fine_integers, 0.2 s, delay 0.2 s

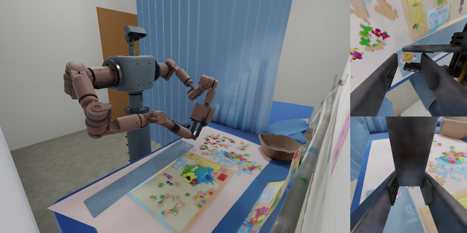R 446 30 77, 35 74 -57, 90 -43 0, 31. L 451 40 94, -18 -38 -91, -39 -82 42, 41. Camera 882 -820 557, -52 78 -34, 83 56 0
44646,3035,7739,-20422,-12904,-10713,3067,45145,3981,9427,26474,-6014,-1325,4070

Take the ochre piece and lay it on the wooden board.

44644,3055,7759,-20419,-12915,-10708,2675,45449,4697,11081,26475,-5950,-1308,4050
